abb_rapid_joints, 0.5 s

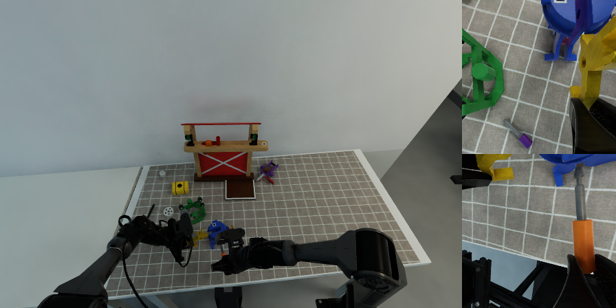R joints 72 99 -54 -7 27 67, 141 43 73, 17 32 -93, 22 -93 -29, 16. L joints -5 76 -35 -38 48 87, 223 173 74, 12 -47 -87, -96 -29 2, 12. Camera -101 43 889, 67 -4 -75, -6 -100 0
T_ROB_R: MoveAbsJ [71.5,98.6,-53.6,-7.4,26.9,67.4], vmax, fine, tool0;
T_ROB_R: g_MoveTo 15.8;
T_ROB_L: MoveAbsJ [-5.0,76.5,-35.2,-37.8,48.2,86.5], vmax, fine, tool0;
T_ROB_L: g_MoveTo 11.7;

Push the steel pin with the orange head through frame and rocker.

T_ROB_R: MoveAbsJ [71.5,98.2,-53.2,-7.4,26.7,67.2], vmax, fine, tool0;
T_ROB_R: g_MoveTo 0.0;
T_ROB_L: MoveAbsJ [-8.5,71.7,-31.3,-36.4,42.8,75.8], vmax, fine, tool0;
T_ROB_L: g_MoveTo 0.0;
